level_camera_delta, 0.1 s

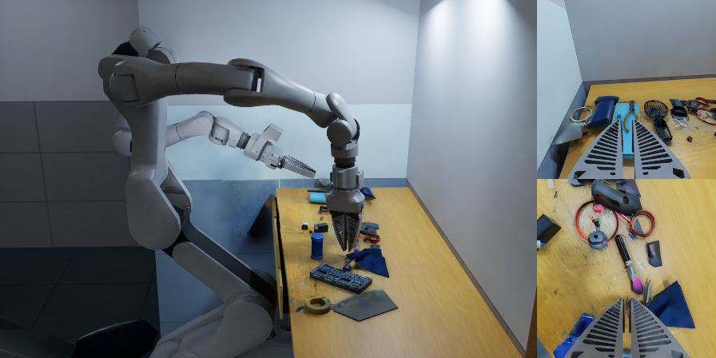R 221 783 1597, 7 100 -3, 89 -7 -46, 9. L 144 716 2018, 90 42 -11, -12 -1 -99, 17. Camera 817, 0 34 94, 100 0 0

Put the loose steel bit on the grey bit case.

R500509500500498500501 L500500500500500500501
